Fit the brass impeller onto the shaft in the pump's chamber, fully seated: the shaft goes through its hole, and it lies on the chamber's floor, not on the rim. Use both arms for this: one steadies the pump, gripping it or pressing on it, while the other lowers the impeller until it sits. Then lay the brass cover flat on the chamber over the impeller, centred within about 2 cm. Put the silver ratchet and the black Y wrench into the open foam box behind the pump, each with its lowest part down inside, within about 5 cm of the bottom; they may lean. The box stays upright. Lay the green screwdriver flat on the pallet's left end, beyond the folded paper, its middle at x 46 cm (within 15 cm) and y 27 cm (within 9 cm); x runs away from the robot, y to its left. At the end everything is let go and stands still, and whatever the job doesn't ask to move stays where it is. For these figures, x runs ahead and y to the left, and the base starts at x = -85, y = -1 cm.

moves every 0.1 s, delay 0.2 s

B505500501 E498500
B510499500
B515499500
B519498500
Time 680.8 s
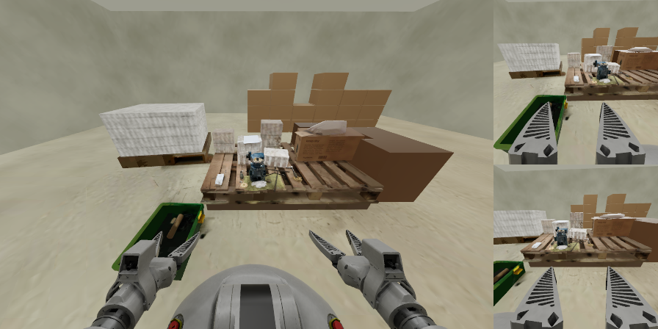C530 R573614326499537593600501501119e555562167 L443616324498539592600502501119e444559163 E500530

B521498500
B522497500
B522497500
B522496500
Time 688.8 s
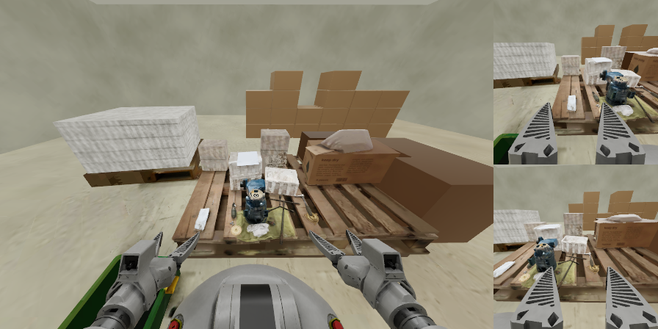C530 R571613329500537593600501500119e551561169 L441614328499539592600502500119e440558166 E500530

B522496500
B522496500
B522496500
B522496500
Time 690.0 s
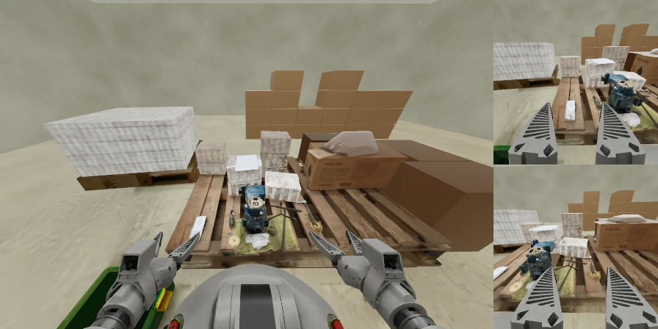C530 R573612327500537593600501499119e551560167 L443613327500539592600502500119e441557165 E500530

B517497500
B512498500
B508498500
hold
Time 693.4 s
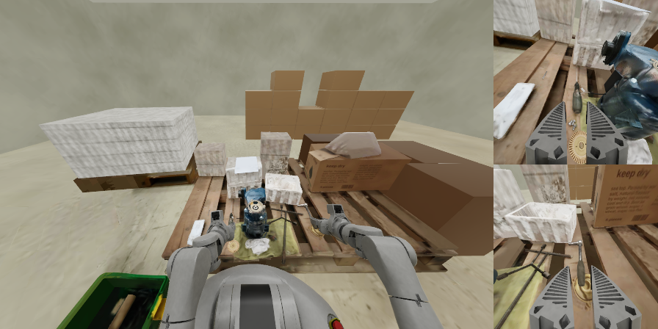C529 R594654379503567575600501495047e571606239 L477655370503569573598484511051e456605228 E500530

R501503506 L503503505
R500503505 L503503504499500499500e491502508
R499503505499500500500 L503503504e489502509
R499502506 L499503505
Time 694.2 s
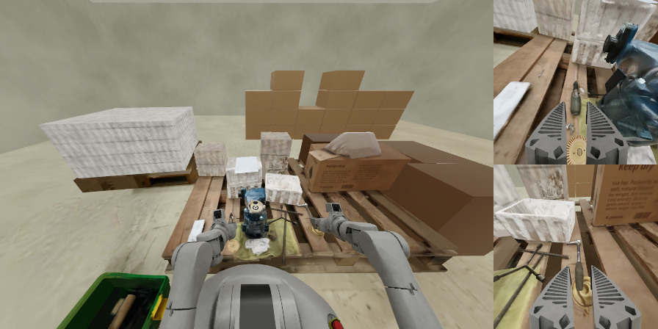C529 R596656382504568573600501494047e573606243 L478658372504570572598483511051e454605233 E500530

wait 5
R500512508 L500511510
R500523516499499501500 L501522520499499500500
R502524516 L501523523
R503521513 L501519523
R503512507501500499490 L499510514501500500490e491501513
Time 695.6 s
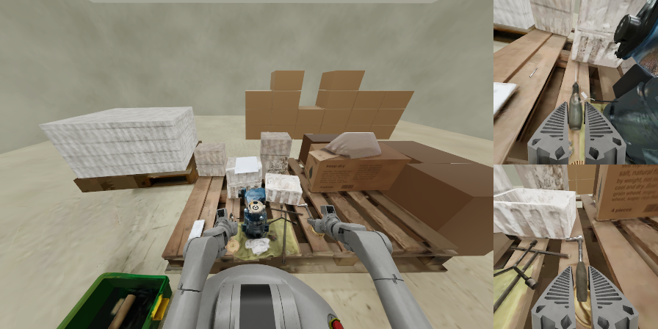C529 R595667388502568573600502495030e573606247 L478667382504570572598483512033e451606241 E500530

R502500500500500499482 L500501499500500500490
R502500500500500499490 L500501499500500500490
R501500500500500500490 L500501499500500500490
R501494499500500500490 L498495493
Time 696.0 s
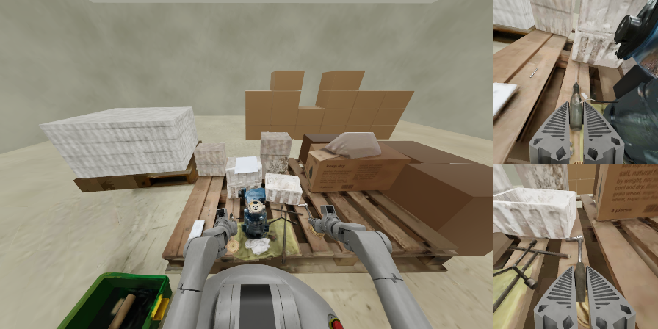C529 R595667388503568573600501495026e573605247 L478667382504570572598482512033e451606240 E500530

R501489497 L497489485
R501483494502500500490 L485490486
R501482492504500500490 L476495491
R499487491503500500490 L476497494
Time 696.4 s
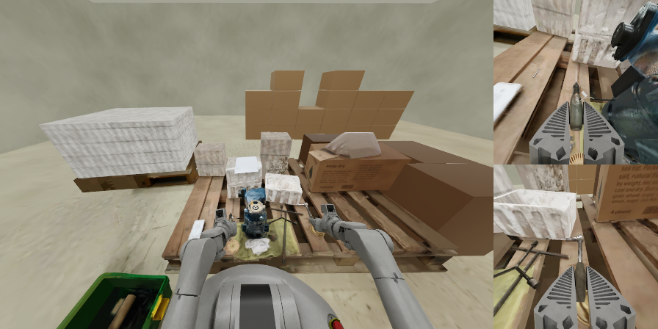C529 R596662387503567574600500496026e573606245 L474664378504570572598482512033e449606237 E500530

R498482488505500501490 L475488496e482499498
R498475484507500501490 L469480497e480499500
R497485488505500501490 L476486499
R496496495 L494494501
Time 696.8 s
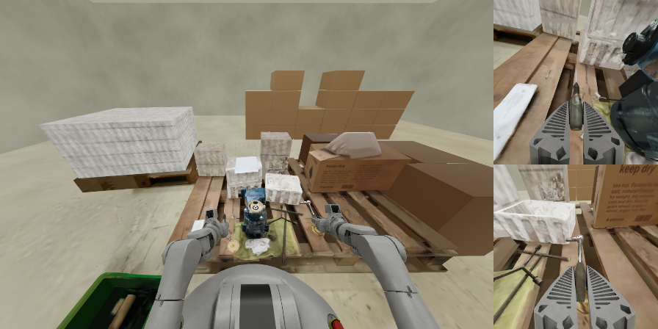C529 R596655382504562578600500495026e572606239 L463660376503570571598483513033e445606235 E500530

R498499499 L502498501
R499498501 L502498501
R499498501 L502498501
R499498501 L501498501
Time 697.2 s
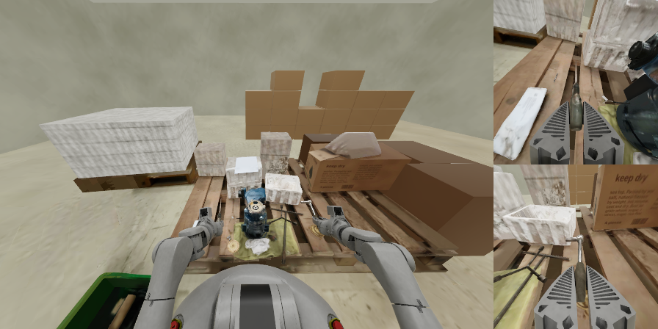C529 R595655381503562578600500495026e572605236 L462659376503570571598483512033e443605235 E500530

L501498501
hold
hold
hold
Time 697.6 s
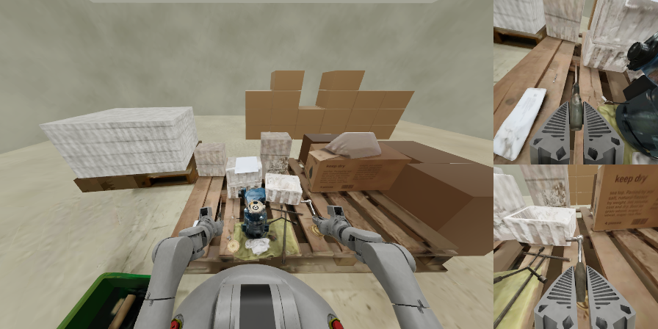C529 R595654381503562579600501495026e573605236 L463659376504570571598483512033e442605236 E500530

hold
R500485500500498500490 L493499501
R500470500501497500490 L486498503
R500462500502496500490 L481497504
R499474501501497500490 L488498503
R500475502501497499490 L488498503
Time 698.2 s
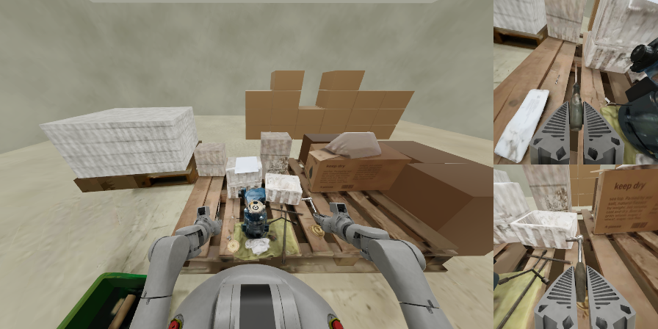C529 R595645381500560580600502499026e575605237 L458658377504570571598482512033e441605236 E500530

R500468503501496500490 L485498503
R501461504502496499490 L482497503
R500473503501497499490 L488499502e486497504
R498475508501495498490 L486499503e483497504
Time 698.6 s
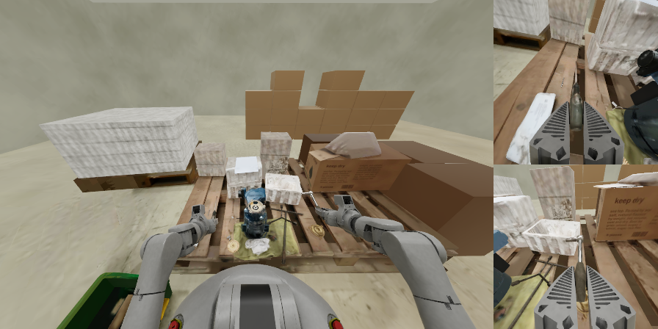C529 R595633381496559580600501504026e580604240 L453657378504570572598482512033e437605237 E500530

R497470514501493497490 L477498504
R499469516502494497490 L478497505
R499476518500492493490 L480498504
R498481520498488488490e546479524 L475497505
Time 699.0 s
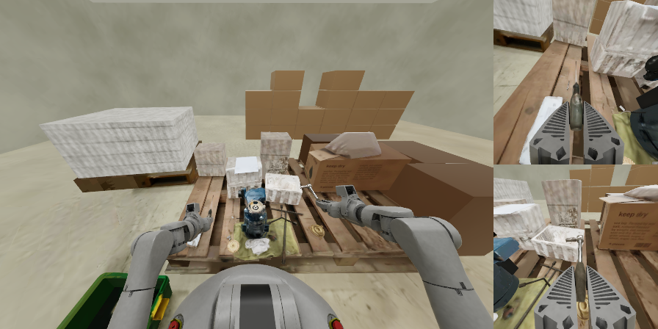C529 R593623385491558581599499512026e589601246 L447655379504570572598482512033e432603238 E500530

R497485525498486486490e551472527 L471497507
R502486530499487484490 L473497509e476492509
R500487533499487485490 L474498512e475490512
R501486535499487485490 L469498516
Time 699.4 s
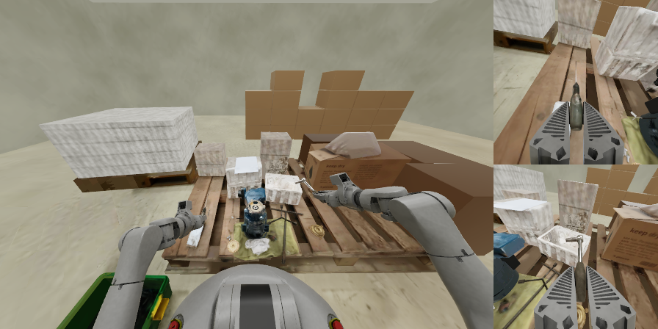C529 R589618395485563576592482534026e605592258 L437654382505570571598481511033e425601242 E500530

R505484536500487484490 L474497520
R505482537500487484490 L480497523
R506480538500488485490 L483498526
R507477540501489485490 L485499528e484489525
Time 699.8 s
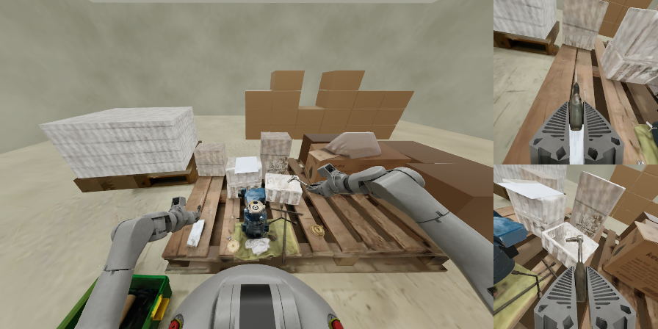C529 R585618406482570570578467553026e614579271 L428654389504570571598482512033e418598248 E500530

R506475541502488485490 L488500530e485488527
R504474541501488485490 L486500530
R504474542501488486490 L489500530
R502472543502487487490 L491500530
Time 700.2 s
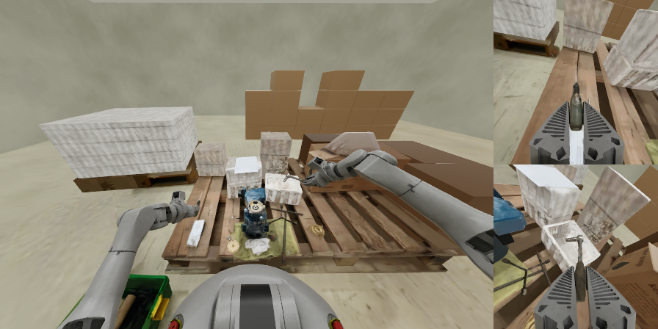C529 R584615418483575564558455568026e615568286 L425655400505570571598482512033e414594258 E500530

R500475541502487486490 L489500530
R498478539501487486490 L489499531
R496483536500487487490 L489499531
R497487533500487486490 L489499531
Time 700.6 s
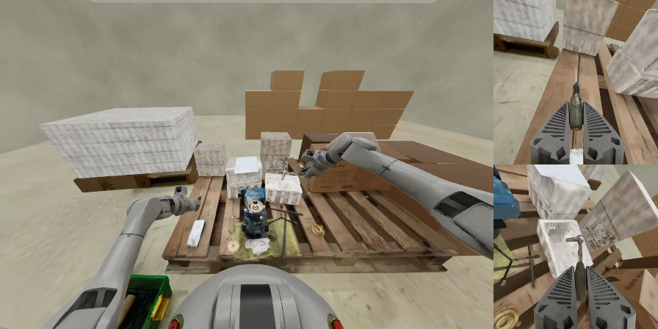C529 R582611432485579560533447578026e609560299 L423656411505570571598482511033e414590269 E500530

R497496529500488487490 L490503529
R497502528500489489490 L490506528
R499516520501495494490 L492508520
R500525514 L493507514
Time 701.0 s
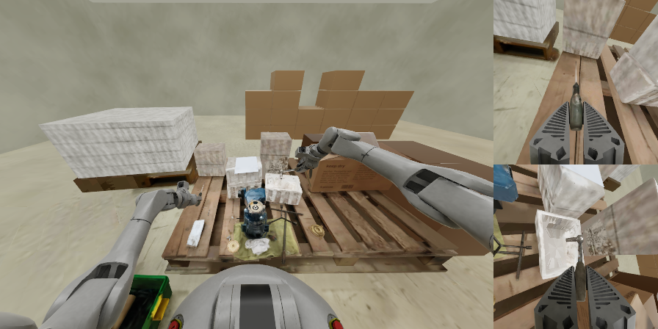C529 R580613442488581557512444582026e601556308 L421659422505570571598482512033e414586278 E500530

R502529508 L495507509
R504534503 L496509507
R504534501 L497510506
R505534499 L497510505
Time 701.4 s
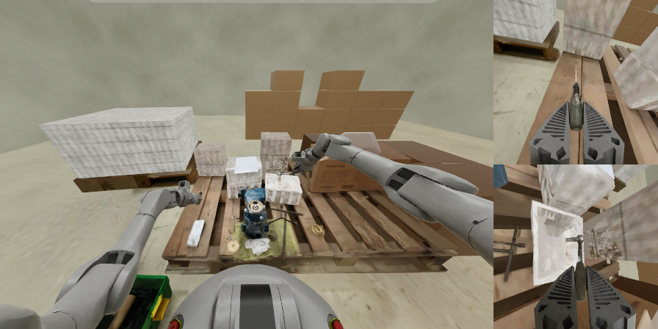C529 R579623445488581558511443582026e595558310 L420662425504570571598482512033e414583282 E500530

R505521500 L497505503
R505517500 L498504503
R505516501 L498506503
R505518500 L498506502
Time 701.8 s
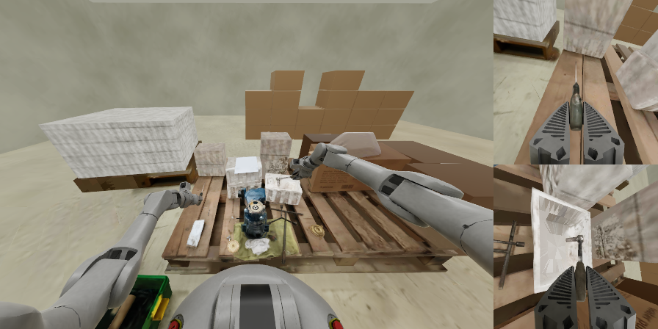C529 R579631445488581558511443582026e593561310 L420664426504570571598482512033e415583284 E500530

R505515501 L498504502
R505512500 L498503502
R506509500 L498503501
R506508501 L498503501
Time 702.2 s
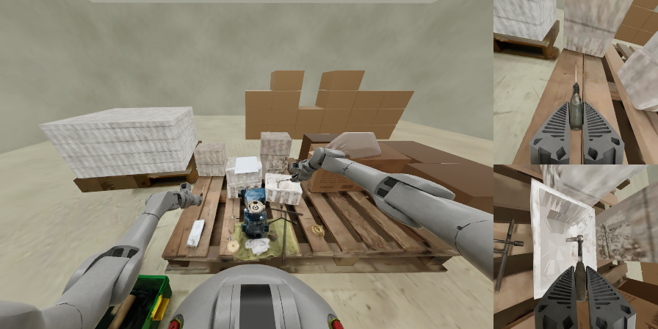C529 R578636445488581558511443582026e591563310 L420666427504570571598482512033e415582285 E500530

R506508501 L498503501
R505507501 L498502501
R505507500 L498503501
R505506500 L498503500
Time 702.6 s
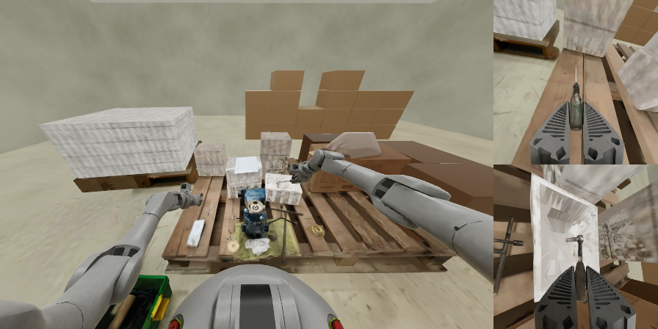C529 R579639445488581558511444582026e590563310 L419667427504570571598482512033e415582285 E500530

R506505500 L498502500
R506503501 L498502499
R506502501 L498502499
R505501501 L498503499
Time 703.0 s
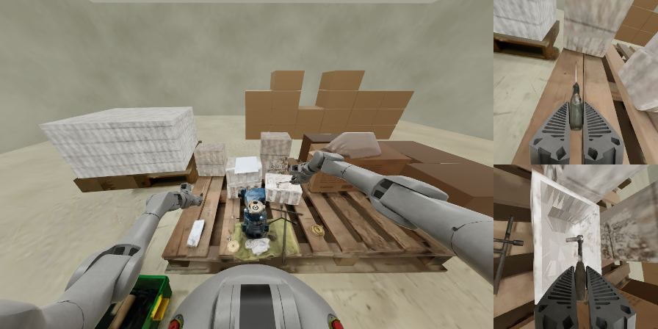C529 R579640445488581557511444582026e589564310 L419667428504570572598482512033e415582286 E500530

R506500501 L499502499
R506500501 L499502499
R504500501 L500502499
R503500501 L500502499
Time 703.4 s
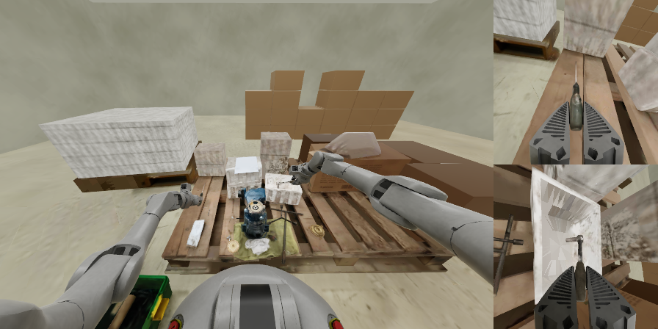C529 R579640445489581558511443582026e589564310 L419667428504569572598482512033e416582286 E500530

R502500500
hold
hold
hold
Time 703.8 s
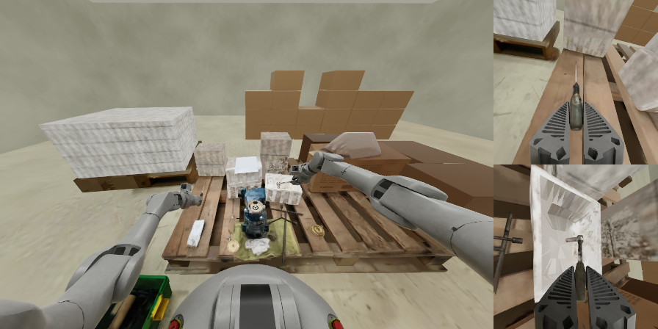C529 R580640445489581558511443582026e589564310 L419667428504569572598482512033e416582286 E500530

hold
hold
R500500500499500500517 L500502499499500500520
R500500500499500500517 L500502499499500500520
R499499500500499500513 L500501499500500500515
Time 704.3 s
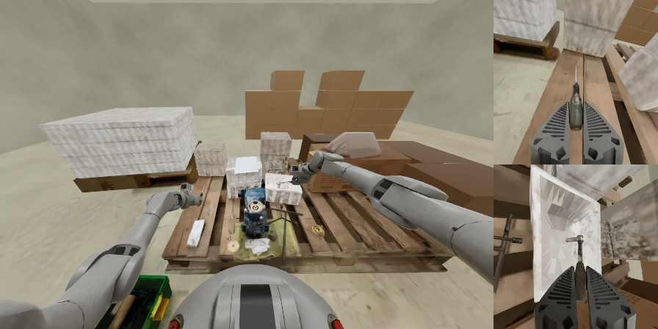C529 R580641445490581558511443582029e589564310 L419667428504570572598482512037e416582286 E500530

hold
hold
hold
hold
